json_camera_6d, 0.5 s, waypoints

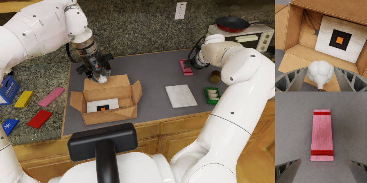R 312 -135 1005, -1 10 99, 100 -2 1, 72. L -150 -56 747, 14 59 80, -88 45 -17, 40. Camera 735, 0 -72 -69
{"right": {"position": [0.312, -0.135, 1.005], "rotation": [-0.020, -0.994, 0.103, 1.000, -0.018, 0.014], "gripper": 0.072}, "left": {"position": [-0.150, -0.056, 0.747], "rotation": [0.455, 0.676, -0.580, -0.878, 0.447, -0.170], "gripper": 0.040}}

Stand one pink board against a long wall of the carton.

{"right": {"position": [0.312, -0.135, 1.005], "rotation": [-0.019, -0.994, 0.104, 1.000, -0.018, 0.014], "gripper": 0.072}, "left": {"position": [-0.140, -0.059, 0.747], "rotation": [0.446, 0.678, -0.584, -0.883, 0.440, -0.164], "gripper": 0.000}}
